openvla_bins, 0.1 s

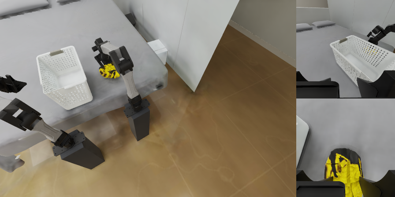R -321 -255 1186, -28 20 94, 75 -56 34, 71. L -736 -87 836, 23 -59 78, 97 20 -14, 74. Camera 962, 1 -53 -85

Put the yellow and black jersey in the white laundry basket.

127 128 128 128 127 129 104 128 128 128 128 128 128 255
